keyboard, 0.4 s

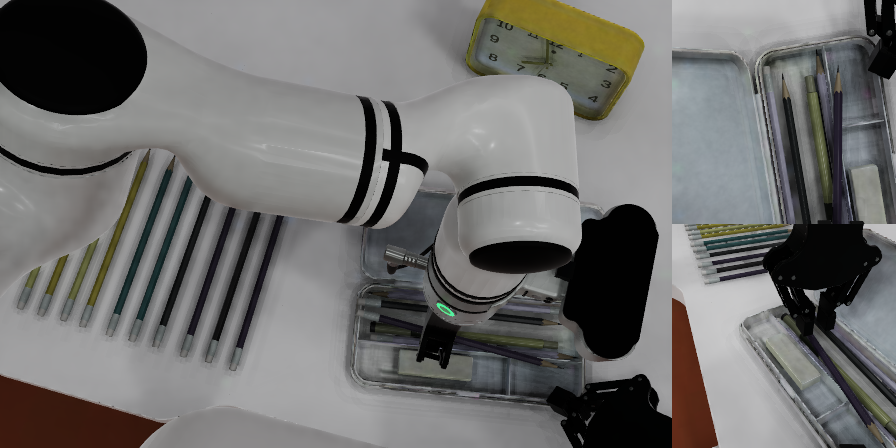R 189 727 95, -59 67 45, 60 0 80, 0. L 84 709 156, -1 100 -1, -27 -1 -96, 14. Camera 752, 0 94 33, 100 0 0

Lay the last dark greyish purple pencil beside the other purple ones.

L> f21 x1
